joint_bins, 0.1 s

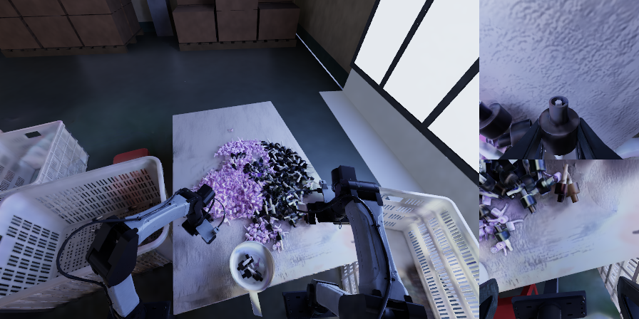R joints -13 74 78 -85 -1 -8, 218 -357 212, 16 -1 -99, -9 -100 0, 98. L joints -36 109 78 -61 0 97, 276 109 53, -2 2 -100, -73 68 3, 28. Camera -53 -54 856, 67 -3 -75, -6 -100 -2

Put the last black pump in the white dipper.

128 128 128 128 128 128 255 124 128 135 121 128 125 0
